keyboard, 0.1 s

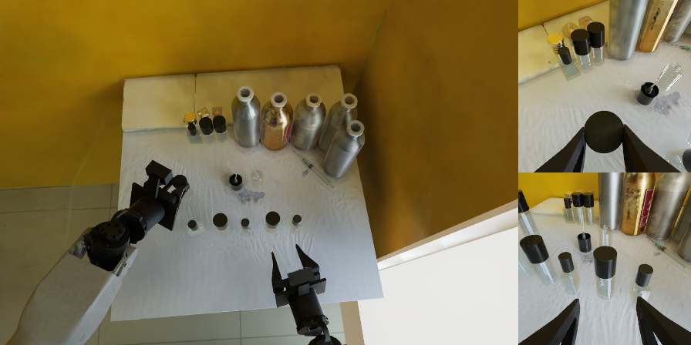R 60 790 110, -28 30 91, 95 0 30, 51. L -173 758 252, 39 59 71, 88 0 -48, 31. Base. Camera 889, 0 94 35, 100 0 0

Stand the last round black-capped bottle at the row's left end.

R> s1 L> a3 f2 s9 k1 q1 x6
